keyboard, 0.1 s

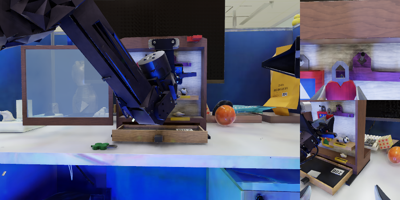R 243 -51 364, -47 1 88, 88 0 47, 67. L 45 -82 595, 7 -46 89, 100 -1 -8, 31. Camera 124, 0 3 100, 100 0 0

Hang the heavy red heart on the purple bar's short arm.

L> f1 w1 x31
